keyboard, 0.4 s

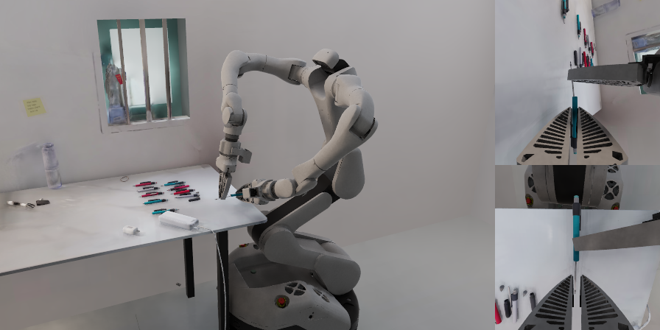R -104 759 1712, -17 98 -8, 42 0 -91, 12. L -35 764 1732, -60 39 70, -12 -91 40, 9. Camera 810, 0 34 94, 100 0 0

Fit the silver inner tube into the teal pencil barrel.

R> x6 L> x9
